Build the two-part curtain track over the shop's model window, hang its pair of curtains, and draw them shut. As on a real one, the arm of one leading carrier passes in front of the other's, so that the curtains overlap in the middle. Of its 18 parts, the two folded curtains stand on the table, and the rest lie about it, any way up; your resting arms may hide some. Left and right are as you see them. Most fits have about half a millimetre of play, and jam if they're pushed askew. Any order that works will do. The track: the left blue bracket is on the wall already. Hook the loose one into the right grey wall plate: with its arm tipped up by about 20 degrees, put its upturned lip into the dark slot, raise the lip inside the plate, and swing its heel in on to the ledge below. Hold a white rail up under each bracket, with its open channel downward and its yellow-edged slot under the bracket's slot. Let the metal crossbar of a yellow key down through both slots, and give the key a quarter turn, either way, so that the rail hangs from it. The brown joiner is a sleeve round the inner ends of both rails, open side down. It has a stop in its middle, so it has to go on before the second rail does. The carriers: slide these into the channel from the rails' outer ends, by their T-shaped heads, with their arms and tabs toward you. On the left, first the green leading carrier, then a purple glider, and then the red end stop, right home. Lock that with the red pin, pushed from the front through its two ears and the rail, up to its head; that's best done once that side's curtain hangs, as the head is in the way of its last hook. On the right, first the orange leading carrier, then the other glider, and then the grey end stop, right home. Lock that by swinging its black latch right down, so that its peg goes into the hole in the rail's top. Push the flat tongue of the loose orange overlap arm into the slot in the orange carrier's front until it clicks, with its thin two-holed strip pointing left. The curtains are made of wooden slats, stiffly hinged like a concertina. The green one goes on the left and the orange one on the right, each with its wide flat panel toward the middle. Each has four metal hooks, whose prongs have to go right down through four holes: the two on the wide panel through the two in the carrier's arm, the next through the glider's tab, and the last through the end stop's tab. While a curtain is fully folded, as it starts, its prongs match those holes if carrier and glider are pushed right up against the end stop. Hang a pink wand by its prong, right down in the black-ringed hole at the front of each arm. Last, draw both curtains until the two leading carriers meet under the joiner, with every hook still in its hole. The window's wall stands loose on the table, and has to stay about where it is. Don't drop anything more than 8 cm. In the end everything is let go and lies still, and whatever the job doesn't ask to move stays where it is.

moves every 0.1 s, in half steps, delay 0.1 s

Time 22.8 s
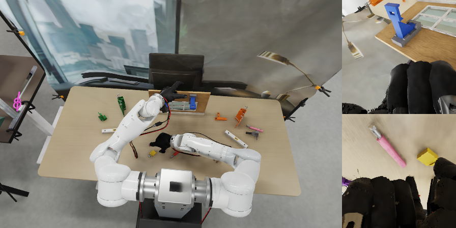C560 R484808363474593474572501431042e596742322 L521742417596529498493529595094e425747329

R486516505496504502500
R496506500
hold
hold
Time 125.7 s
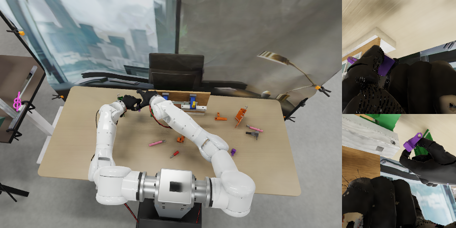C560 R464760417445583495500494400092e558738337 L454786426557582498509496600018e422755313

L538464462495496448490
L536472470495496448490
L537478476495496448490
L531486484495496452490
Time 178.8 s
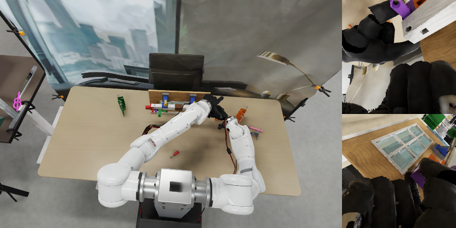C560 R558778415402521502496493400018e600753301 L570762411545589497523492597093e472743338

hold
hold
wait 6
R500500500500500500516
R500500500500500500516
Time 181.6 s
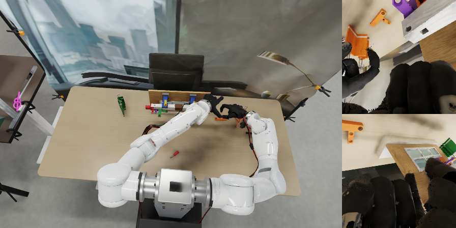C560 R587774406419557490502485401027e616738297 L570762411545589497523492597093e472743338

R610496467493494446500
R608504467493494446500
R608508469495494446500
R600514472495496448500
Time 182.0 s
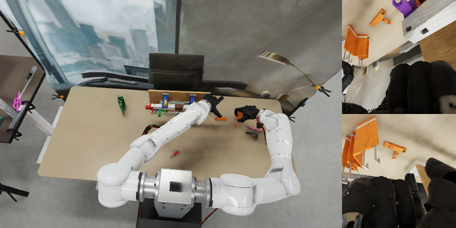C560 R610774400448583483499479402027e624728294 L570762411545589497523492597093e472743338

R594520472497498448500
R587526475497498446500
R583532475497498446500
R569536480499500448500
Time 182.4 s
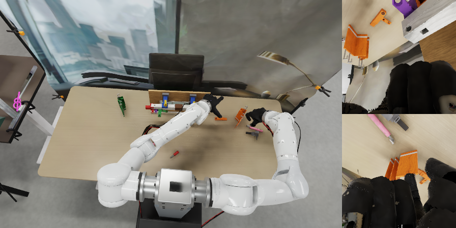C560 R632780395489597481491479403027e627722290 L570762411545589497523492597093e472743338

R561542482499500448500
R543548487501500448500
R535550490501500448500
R516556495503500450500
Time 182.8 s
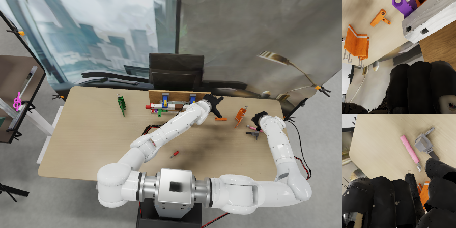C560 R644788393528594482482486403027e627723288 L570762411545589497523492597093e472743338

R502560502505502450500
R484558507503502458500
R475554512504500464500
R479536513504500474500
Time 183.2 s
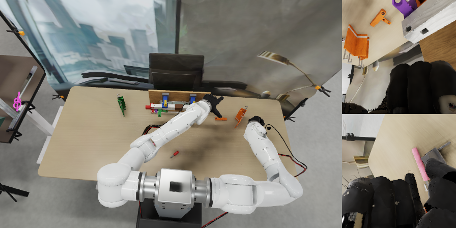C560 R645797394555582484478496403027e624730289 L570762411545589497523492597093e472743338

R480528507501500482500
R494512504501502490500
R496506500
hold
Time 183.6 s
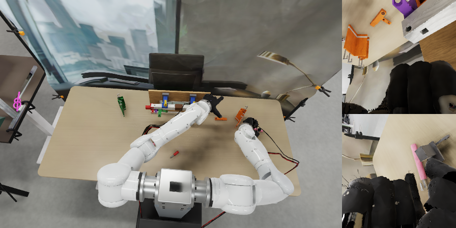C560 R642802395564576485477500403027e620735292 L570762411545589497523492597093e472743338

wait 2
R514512499
R524524497
R524528493498502498500
R518522493
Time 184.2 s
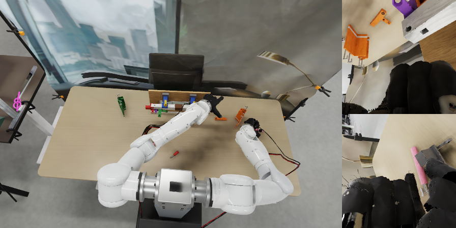C560 R645805395564575485477500403028e620736292 L570762411545589497523492597093e472743338

R512518497
R508510500
R506510498
R508510498
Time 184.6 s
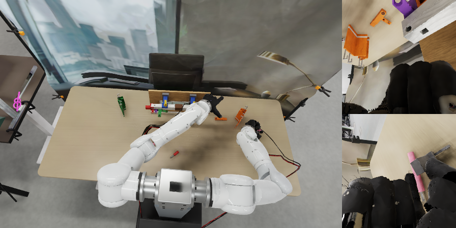C560 R647808394564575484476500403028e619737293 L570762411545589497523492597093e472743338

R510512497
R508514498
R506512498
R504506498498500500470
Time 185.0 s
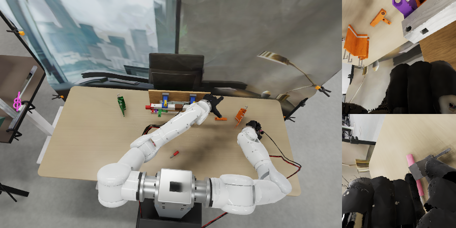C560 R649810394564575484476500403028e619737293 L570762411545589497523492597093e472743338

R502502500498500500470
R500500500500500500492
R498502500500500500492
R498502500500500500492
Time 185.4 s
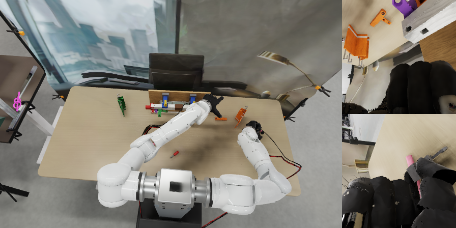C560 R650810394564575484476499403011e618737293 L570762411545589497523492597093e472743338

hold
hold
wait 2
R500472500 L479492509509502511500
R500446500 L455482519515504523500
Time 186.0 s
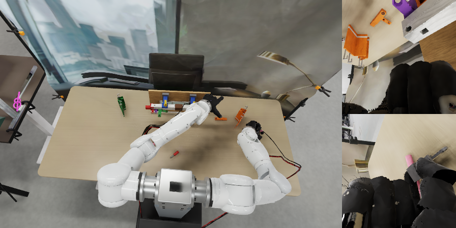C560 R649810393564575483476499403011e619736293 L570762411543590497523492597093e471742339

R496420504503498518492 L438470528522506531500
R490414505506496538492 L434466530524508533500
R477406511511496545492 L449472523520506525500
R459412515511496549492 L465480516513504517500
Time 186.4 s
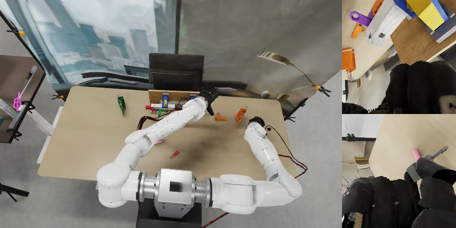C560 R646796394549586486478496403011e625728289 L558757416524597509530484594093e466739343

R435420520509494552492 L484490507506502508500
R427424522509496552492 L494496504
R412432527511496551492
R402438528511496551492
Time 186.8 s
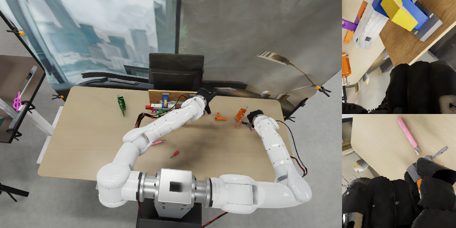C560 R631781397512599492483494402011e628722286 L555756418519597512532482593093e463737345

R394448529509494552492
R390454531509494552492
R388460533509496554492
R386466533509496554492
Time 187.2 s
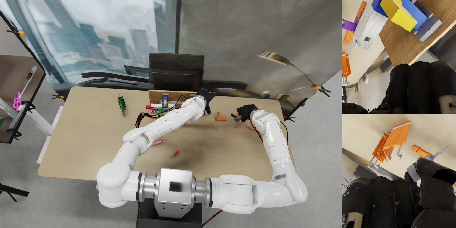C560 R606771403469595498489495401011e625727289 L555755418519597512532482593093e463737345

R392478531509496554492
R396484530509496556492
R408496530510496558492
R416504527509496556492
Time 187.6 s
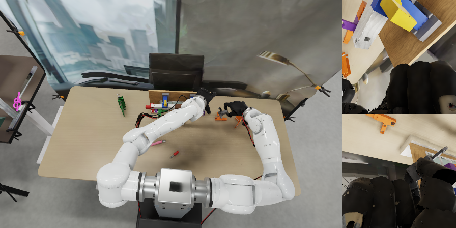C560 R584768409434576502495498400011e618737293 L555755418519597513532482593093e463737345

R439516522507498550492
R455520517505496544492
R475520512502498532492
R487514509501500522492
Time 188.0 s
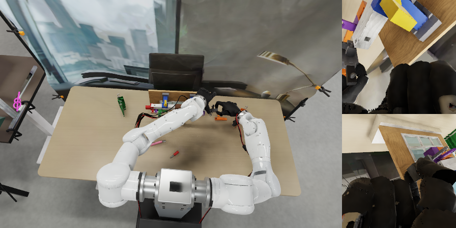C560 R574771413415552502497500400011e611745296 L555755418519597513532482593093e463737345

R496504504503500510492
hold
hold
hold
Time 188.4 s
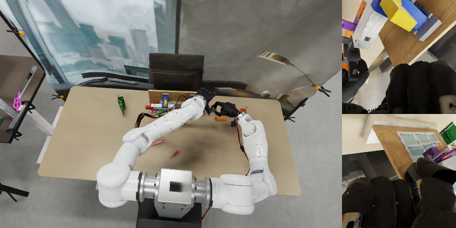C560 R573772413413548503497501400011e609746297 L555755418519597513532482593093e463737345

hold
R498498502494500502492
R494498502488502505492
R494498502488502507492
R490498501488500507492
R492500500492500502492
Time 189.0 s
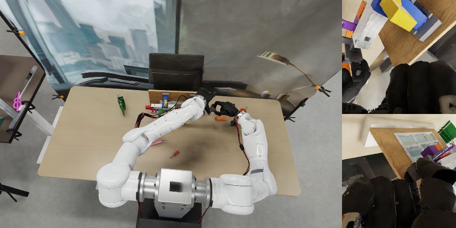C560 R572772413411545500497494400011e609746298 L555755418519597513532482593093e463737345

R494500500
R494500500
R492500500
R492500500
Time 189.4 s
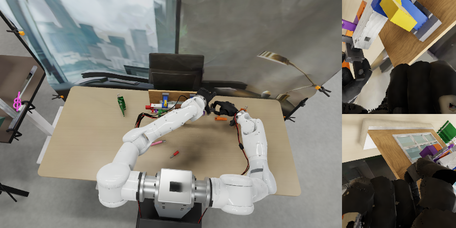C560 R571772413411545499496491400011e609746299 L555755418519597513532482593093e463737345

R494500502
R498500500
R498500498
R498502496
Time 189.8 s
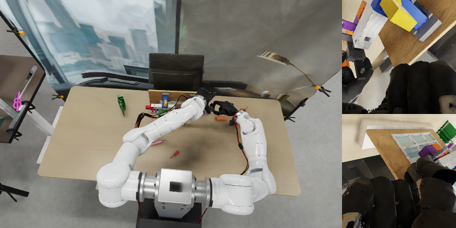C560 R570771414411545499497491400011e609746299 L555755418519597513532482593093e463737345

R498502496
hold
R500500502
R498500502
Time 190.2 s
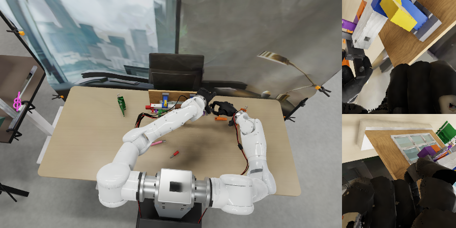C560 R570772413411545499497491400011e609746299 L555755418519597513532482593093e463737345

R496500502
R494500500
R492500500
R488500501
R484500501
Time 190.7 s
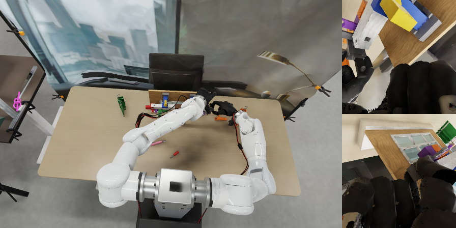C560 R569772414411545499497491400011e608747299 L555755418519597513532482593093e463737345

R484500501
R486500499
R488500499
R490500501
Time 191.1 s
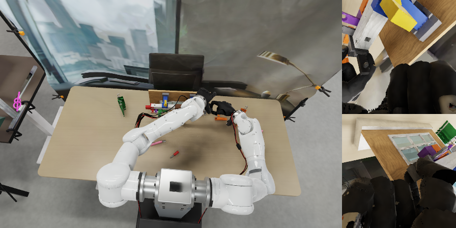C560 R567772414411545499497491400011e608747299 L555755418519597513532482593093e463737345

R492498498
R494496498500500498492
R496496498498502496492
R496496498
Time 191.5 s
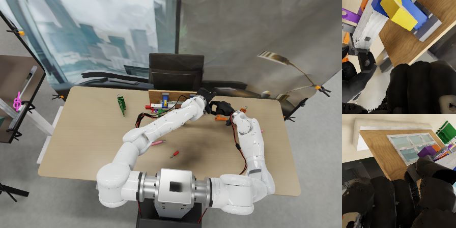C560 R566771413411546499496491401011e608747298 L555755418519597513532482593093e463737345

R500500500
R500500500
hold
hold
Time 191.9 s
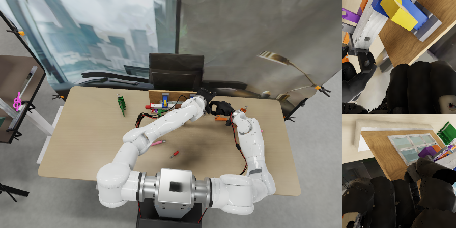C560 R566771413412547499495490401011e608747298 L555755418519597513532482593093e463737345

hold
R498500500500500500517
R498500500500500500517
R500498500500500500510
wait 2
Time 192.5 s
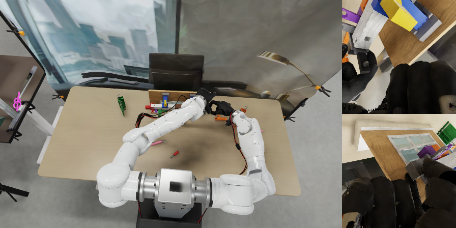C560 R566771413411546500496490401021e608747298 L555755418519597513532482593093e463737345

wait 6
R514494501 L478488501
R528488500 L456476503
R544474501502500492500 L428462508
R552466503503500486500 L414456507
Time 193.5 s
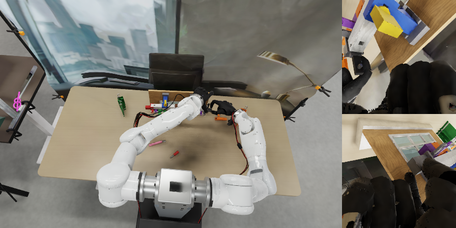C560 R569770413412547499496490401022e609746298 L549753418519597512532482593093e458738345

R518450503509500475486 L416456509
R482446501510498465486 L426460507
R452450499510494465486 L448470503
R446462499510494469492 L464480504
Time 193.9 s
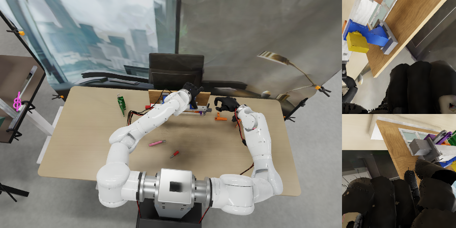C560 R571761414423563501494495400005e614742298 L534745419519597513532482593093e447737346

R456478499507496478500 L486492501
R470488498505498484500 L494498500
R486496499502498492500
R494500498
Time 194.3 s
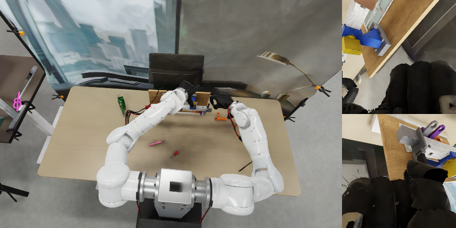C560 R564756414433574503496501400000e614740300 L530743420519597513532481593093e444737345

hold
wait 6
R494502500
R490502499
R486502499
